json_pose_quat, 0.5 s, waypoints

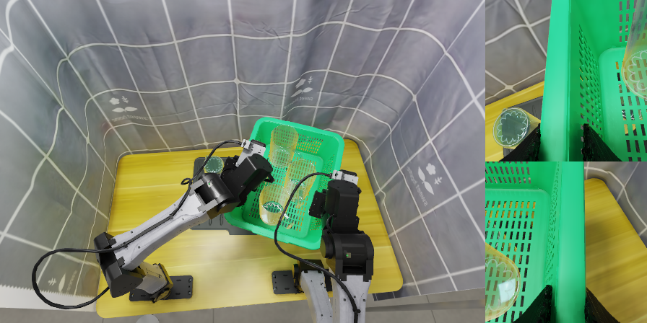R 182 -276 305, 71 -25 -66, -33 -94 0, 20. L 295 -56 301, 79 -18 -59, -35 -92 -19, 26. Camera -92 -31 992, 49 -2 -87, -4 -100 0
{"right": {"position": [0.182, -0.276, 0.305], "rotation": [0.071, 0.898, -0.154, 0.405], "gripper": 0.020}, "left": {"position": [0.295, -0.056, 0.301], "rotation": [0.003, -0.869, 0.201, -0.451], "gripper": 0.026}}

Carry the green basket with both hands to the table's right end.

{"right": {"position": [0.181, -0.407, 0.277], "rotation": [0.037, 0.907, -0.149, 0.392], "gripper": 0.002}, "left": {"position": [0.286, -0.179, 0.270], "rotation": [0.048, -0.888, 0.183, -0.419], "gripper": 0.001}}
